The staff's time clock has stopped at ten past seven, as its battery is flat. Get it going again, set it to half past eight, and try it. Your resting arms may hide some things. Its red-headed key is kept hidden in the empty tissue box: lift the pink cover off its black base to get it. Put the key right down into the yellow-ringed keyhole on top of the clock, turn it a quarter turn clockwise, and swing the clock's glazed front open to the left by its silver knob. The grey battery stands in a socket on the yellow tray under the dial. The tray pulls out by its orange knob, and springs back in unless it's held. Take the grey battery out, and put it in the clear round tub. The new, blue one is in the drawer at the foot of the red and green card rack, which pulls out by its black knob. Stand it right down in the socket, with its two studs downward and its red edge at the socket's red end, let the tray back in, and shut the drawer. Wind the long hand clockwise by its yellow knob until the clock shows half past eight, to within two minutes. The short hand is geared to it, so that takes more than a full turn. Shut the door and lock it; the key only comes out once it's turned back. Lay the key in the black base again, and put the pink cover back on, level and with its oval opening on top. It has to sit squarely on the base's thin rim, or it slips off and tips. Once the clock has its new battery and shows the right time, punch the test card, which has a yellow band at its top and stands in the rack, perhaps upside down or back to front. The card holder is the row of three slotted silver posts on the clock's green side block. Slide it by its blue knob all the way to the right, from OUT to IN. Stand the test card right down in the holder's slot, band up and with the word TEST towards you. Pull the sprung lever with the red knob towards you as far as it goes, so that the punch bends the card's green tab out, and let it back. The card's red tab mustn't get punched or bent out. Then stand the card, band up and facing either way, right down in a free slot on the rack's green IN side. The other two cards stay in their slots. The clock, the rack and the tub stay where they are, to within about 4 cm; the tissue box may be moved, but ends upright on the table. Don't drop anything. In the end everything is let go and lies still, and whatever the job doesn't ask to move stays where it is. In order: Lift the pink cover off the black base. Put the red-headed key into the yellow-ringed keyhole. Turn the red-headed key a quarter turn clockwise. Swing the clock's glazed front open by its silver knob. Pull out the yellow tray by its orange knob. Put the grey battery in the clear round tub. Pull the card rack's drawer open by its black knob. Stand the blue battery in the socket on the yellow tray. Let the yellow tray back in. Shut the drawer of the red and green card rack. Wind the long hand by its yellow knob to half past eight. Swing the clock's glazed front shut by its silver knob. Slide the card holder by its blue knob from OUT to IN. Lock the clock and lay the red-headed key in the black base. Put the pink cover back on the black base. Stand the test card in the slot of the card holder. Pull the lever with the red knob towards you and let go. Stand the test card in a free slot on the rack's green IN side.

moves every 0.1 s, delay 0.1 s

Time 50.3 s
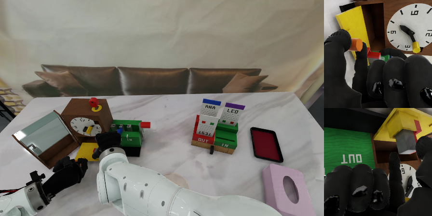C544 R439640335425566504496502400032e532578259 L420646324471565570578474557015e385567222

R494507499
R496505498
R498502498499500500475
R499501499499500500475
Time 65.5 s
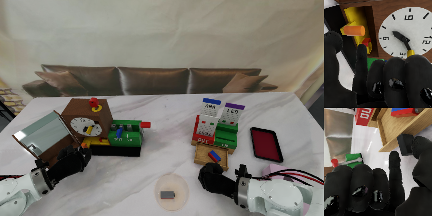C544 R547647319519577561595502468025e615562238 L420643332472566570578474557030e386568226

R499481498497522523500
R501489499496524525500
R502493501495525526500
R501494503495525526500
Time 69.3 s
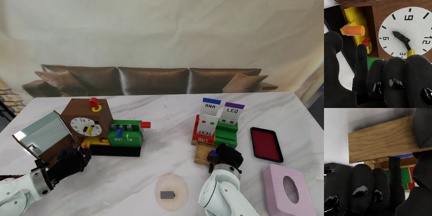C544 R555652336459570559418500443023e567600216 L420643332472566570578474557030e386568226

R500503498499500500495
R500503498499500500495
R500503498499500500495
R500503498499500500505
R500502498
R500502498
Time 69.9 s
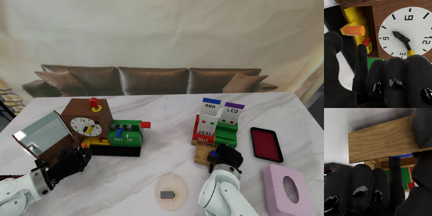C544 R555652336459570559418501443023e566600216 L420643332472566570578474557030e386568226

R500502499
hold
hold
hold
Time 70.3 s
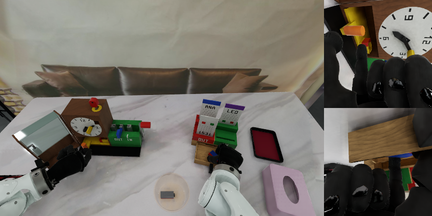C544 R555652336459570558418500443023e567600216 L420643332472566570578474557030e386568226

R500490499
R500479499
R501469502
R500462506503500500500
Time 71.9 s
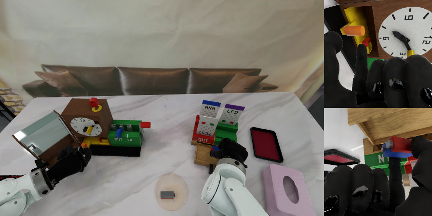C544 R555642336459570558418500443023e569600214 L420643332472566570578474557030e386568226

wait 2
R496494497498498505500 L508493497502503499500
R491487495496496510500 L516487493504505498500
R484475492494491519500 L531475486508510496500
R478467488492488526500e512497488 L542467481510514495500
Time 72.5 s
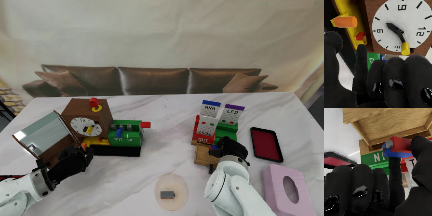C544 R552638334448567553422487439023e571599213 L425639331477563574581469551030e385567225

R477459487492487529500e509498491 L550461477512516495505
R475459487491488531500 L552458476513516494505
R475458488491487531500 L553458475512517494505
R474458489491487531500 L553458475512517494500
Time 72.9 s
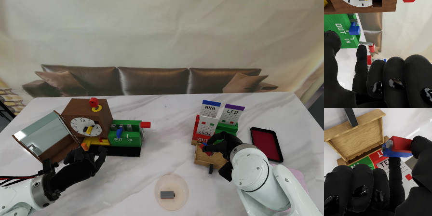C544 R538622328412538528454444431023e575598212 L448620321503548588586455522035e383565223

R474458490491487531500 L554457476513517494500
R473460491491487531500 L554456477514517494500
R471462492491487531500 L555455478514517493500e508512502
R470464492490487532500 L556455478513517493500e511516503
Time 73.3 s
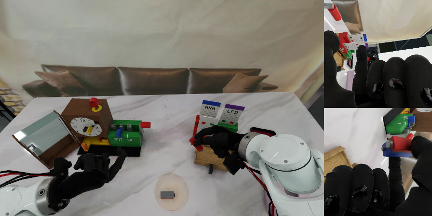C544 R527607323400502509493425434023e575598216 L467605313525531592585448495036e384565224

R468464492490486532500 L553457479511515493500
R467466492490486532500 L550459479510513494500
R464468493490486532500 L537468485506507497500
R462469494489486532500 L527477489502503499500
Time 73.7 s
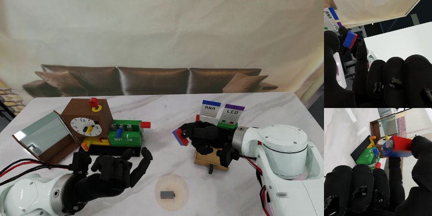C544 R513592319410457492541424449023e567599223 L487590305544515588578444471036e388570226

R458471496490487529500 L513488494
R456473496491489526500 L505494498e503505497
R463478496495493516500 Le503505496
R473484497498497506500e488499503
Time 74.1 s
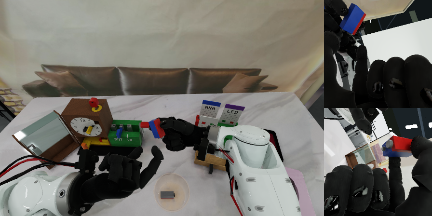C544 R496580317437424487576443469023e555599229 L492585303546514588577444469036e389571226

R487492499e499500501
R495497498
hold
hold
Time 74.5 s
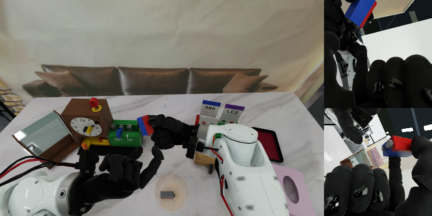C544 R492578316438423487576443469023e552599230 L492585303546514588577444469036e389572226

hold
L500496508
L501493515500499499500
L500493514
L500494511
L500495512
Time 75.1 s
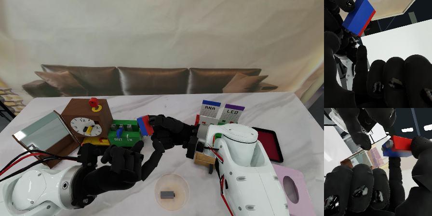C544 R492578316438423487577443469023e552599230 L493583307545514588577443470036e390573228

L500494512
L500496509
L500496508
L500496508
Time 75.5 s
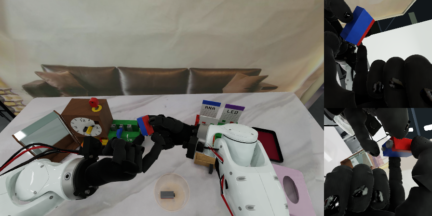C544 R492578316438423487577443469023e552599230 L493582311545514588577443470036e391573230

L500496509
L499497509
L499497506
L499498503500500499478
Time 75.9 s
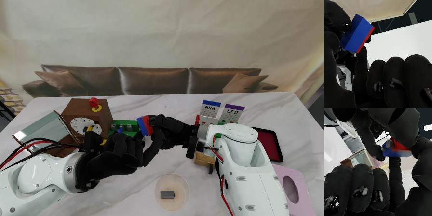C544 R492578316438423487577443469023e552599230 L493580313545514588577443470036e392574231

L500499502500500499478
L500500502500500500491
L499499502500499500495
L499499502500499500495
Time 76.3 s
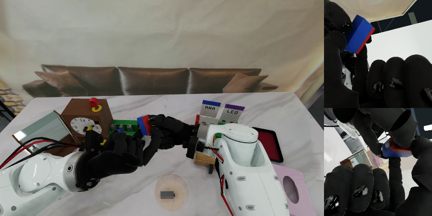C544 R492578316438423487577444469023e552599230 L493580313546514588576443469024e392574232

L499499502500500500495
L499499501500500500505
L499499501
hold
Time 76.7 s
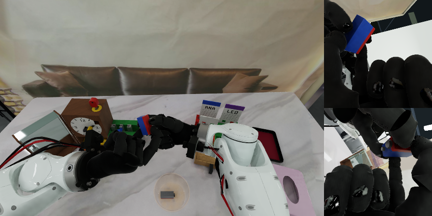C544 R492578317438423487577444469023e552599230 L493580313546514588576443469024e392574232

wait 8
R500500499500500500523
R500500499500500500523
R500501499500500500511
L501503498
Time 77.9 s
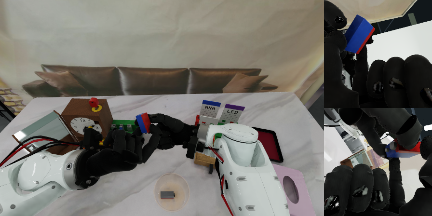C544 R492578316438423487576443469039e552599230 L493580314545513588576443470024e392574232

L501503498
L501502498
L501501499
R506503507
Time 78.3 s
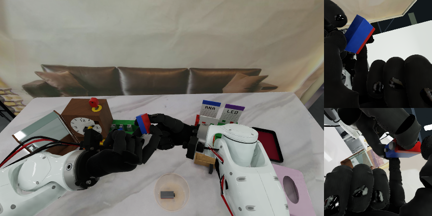C544 R492578316438423487576443469039e553598230 L493580314545514588576443470023e392574232

R512507514
R516510520
R516510520
R509505513
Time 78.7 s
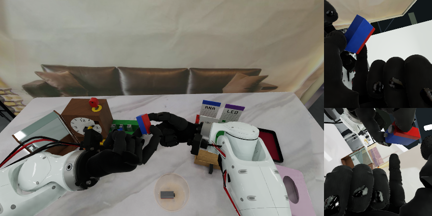C544 R497581321438423486577443469039e555598234 L493580314545514588576443469023e392574232

R504501506
R501499502
hold
hold
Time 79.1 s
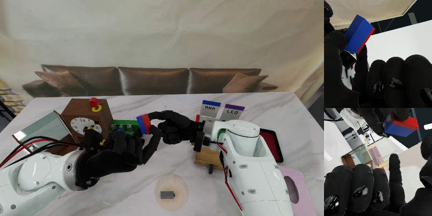C544 R498582323438423486576443469039e556597236 L493580314545514588576443469023e392574232

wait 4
R510502500497498503500 L500500500496501496500
R520505501495497507500 L500499499492503493500
R534515504490494513494 L500499499486507488500
R543522505486491519494 L499499500481509483500
R504520506483491520500 L500500501478510481500
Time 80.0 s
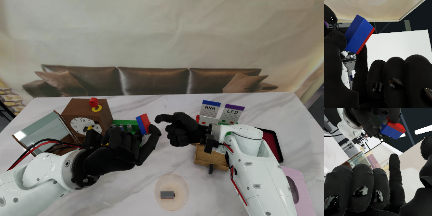C544 R510586323455411491589457484036e557595240 L493579313556521580562425477023e394576232

R461513505483492519500 L500500500476511480500
R450504500490493514500e476494513 L500500499475511479500
R464501499495496507500e488495509 L500500500475510479500
R482502500 L500499500475510479500
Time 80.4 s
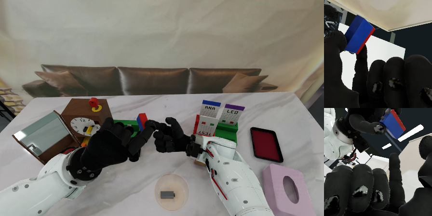C544 R499589325473404503596473496036e553593245 L492579313573526563536407497023e398580233

R492501499 L500499499475511479500
L500499499475511479500
L501499499476511479500
L501499498476511478500
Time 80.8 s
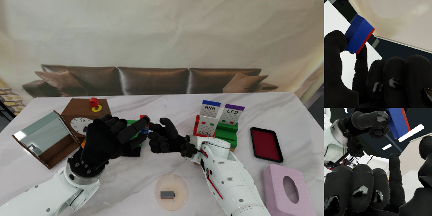C544 R496589324473404504596473498036e552592246 L492578313589520541508405529023e403584231

L500499498475511478500e513514486
Re506500501 L500499498476510480500e512513484
Re507500501 L500498498478509481500
R499502499 L501498497484508486500
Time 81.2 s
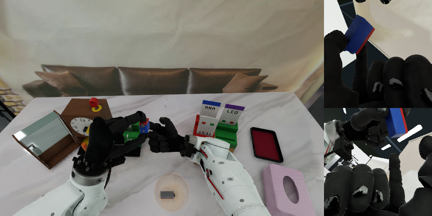C544 R495590324473404504596473498036e553592246 L492577313598499521486424564023e407589226

L501497497489506490500
L500497499495502495500
hold
hold
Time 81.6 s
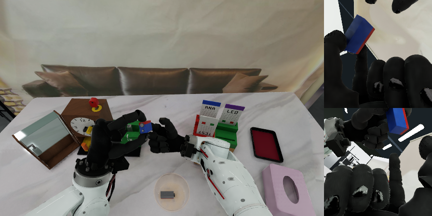C544 R495589324473404504596473498036e554592246 L492577312598492516483432572023e408590224

hold
hold
hold
hold
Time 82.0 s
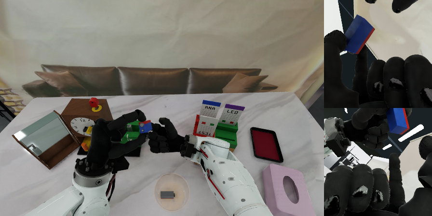C544 R495589325473404504596473498036e554593245 L492576313598492517482432571023e408590224

hold
R498494494499499500500
R496488488498499500500
R495486485
R495487485499499501500
R495487487
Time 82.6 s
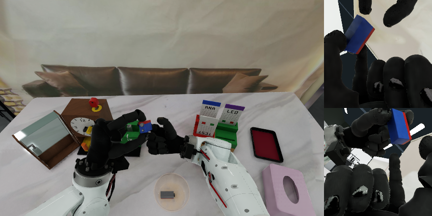C544 R494584320473404505596473500036e554595240 L492576312598492517483432571023e408590224

R496488489
R498493493500500500474
R500497497500500500474
R500500499500500500491
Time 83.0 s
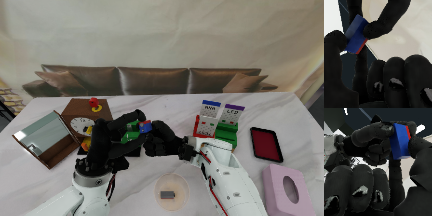C544 R493581318473404505596473500017e553597236 L492576312598492517483432571023e408590224

hold
hold
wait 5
L500500500500500500521
L500500500500500500521
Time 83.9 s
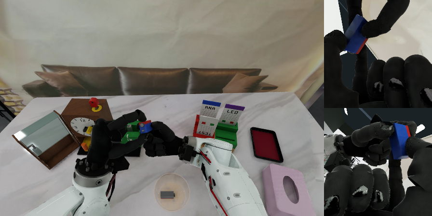C544 R493581318473404505596473500014e553597236 L492576312598492516483432571025e408590224

L500500500500500500512
hold
hold
hold
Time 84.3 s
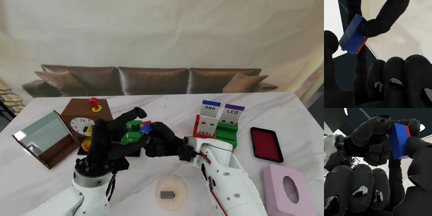C544 R493581317473404505596473500014e553597236 L492576312598492517483432571038e408590223

hold
L498493493
L497486486
L497483482
L497484481
L498491488
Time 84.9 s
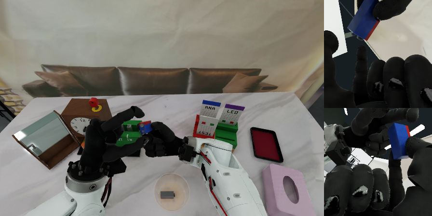C544 R493581317473404505596473500014e553597236 L491571307598492517482432571038e405588221

L499498496
hold
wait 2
L490503499501499506500
L481506498503498511500
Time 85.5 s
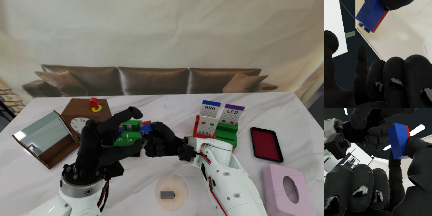C544 R493581317473404505596473500014e553597236 L490569305598493517483432571038e402586219

L466514499506495521500
L455521500507493528500
R502496494500499495500 L448529505508491533500
R504492489500499489500 L448534507509491534500
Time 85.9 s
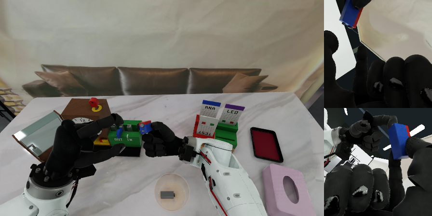C544 R493581317472404505596472500014e554597235 L476575306594521525500423564038e390575216

R505491478503498479500 L449539511509491535496
R503490468505497471500 L451542513508491535500
R493500471508497467500 L454543516508491535500
R482512478511497466500e538494505 L456544517509491535500
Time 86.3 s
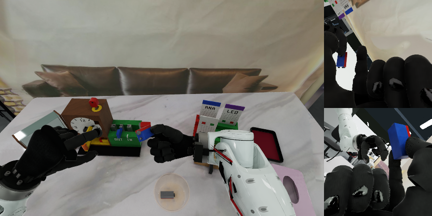C544 R493578308437422499578437500014e565597232 L455593311565562543535425555037e380560215

R475524492514497467500e542485524 L458545519509491534500
R472529501516497467500 L461546519509491533500
R472533508519497467500 L463546520509491533500
R474533509521497468500 L465546521508491533500
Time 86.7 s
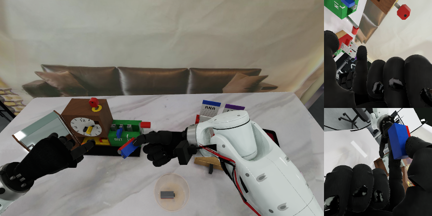C544 R483588307412454486547413488014e577592239 L441610317528577557560439553037e379557215

R474530512523497471500 L468546523509491532500
R475531513525497472500 L470546523509491532500
R475530515526497474500 L474545523507492526500
R475531514527496476500 L477544523506494520500
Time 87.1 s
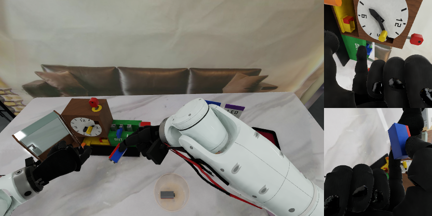C544 R472602313403506476507412453014e578582256 L425632327479570568577469556037e382563219

R476530514529496478500 L483535518503497510500
R475531513529496480500 L490525513501499503500
R475531513530495482500 L495512508
R475531513531493483500e473494512 L499504503
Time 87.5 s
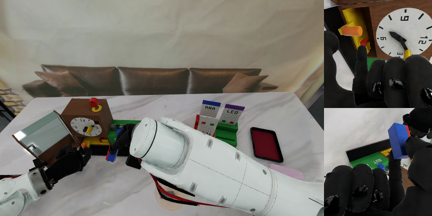C544 R462614320411543483488442420014e569578264 L419642333471566569578475557037e387570223

R477532513531492485500e473496509
R478532515532492486500
R478535516529493489500
R476537516526492491500
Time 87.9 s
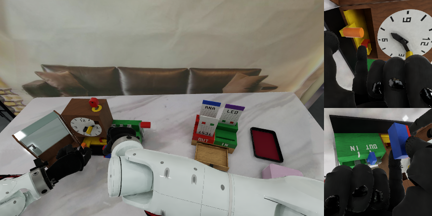C544 R453623326421561496490481402014e559577266 L420642333471566569578474557037e387571223

R482534513514496494500
R488528511503499497500
R494513507
R500506503
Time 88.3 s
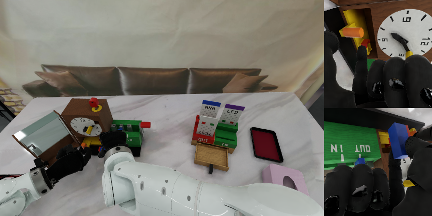C544 R446634331425566503495499400014e547579264 L420642333471566569578474557037e387571223

R501502500
R501502499
R501502499
R501502499
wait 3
L501504507
L501507513
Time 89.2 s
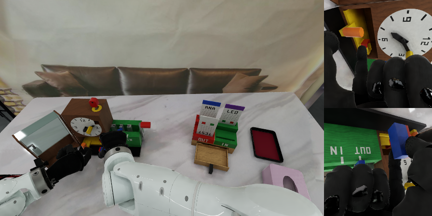C544 R446634332425566503495499400014e546579263 L420642333471566570578475557037e388571224

L502505511
L501503511
L501504510
L501504510
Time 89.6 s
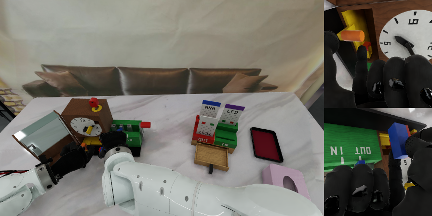C544 R446635332425566503495499400014e546579263 L420645338471566570578474557037e391574227

L501503508
L500502508
L500502508
L500502508
